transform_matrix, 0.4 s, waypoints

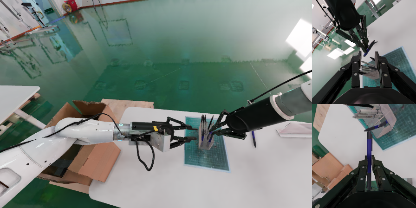R 493 -93 227, 6 50 -86, -59 -68 -44, 10. L 444 -12 271, 31 -90 -31, -75 -4 -66, 31. Camera 215 21 707, 61 26 -75, 25 -96 -12
right matrix: 0.802 -0.594 0.063 0.493 -0.540 -0.676 0.501 -0.093 -0.255 -0.436 -0.863 0.227; gripper: 0.010
left matrix: -0.581 -0.752 0.312 0.444 -0.435 -0.037 -0.900 -0.012 0.688 -0.658 -0.305 0.271; gripper: 0.031

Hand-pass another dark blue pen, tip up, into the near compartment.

right matrix: 0.786 -0.616 0.050 0.489 -0.543 -0.651 0.530 -0.077 -0.294 -0.444 -0.846 0.237; gripper: 0.000
left matrix: -0.622 -0.708 0.335 0.435 -0.410 -0.069 -0.909 -0.007 0.667 -0.703 -0.248 0.275; gripper: 0.032
